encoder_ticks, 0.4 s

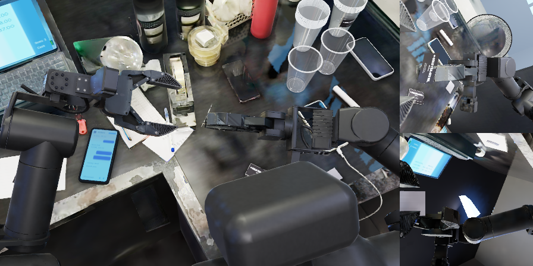R joints -12 -51 24 -112 64 -36 -19, 390 -15 235, 27 96 11, -36 0 93, 33. L joints -36 35 -19 -109 15 16 -88, 418 49 266, -13 -89 -43, -89 30 -34, 82. Camera -27 110 981, 46 -11 -88, -23 -97 0
1912,1469,2326,771,2777,1634,1832,33,1640,2442,1835,807,2214,2234,1051,82

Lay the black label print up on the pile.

1872,1510,2347,831,2886,1622,1699,26,1567,2419,1776,904,2229,2136,997,81
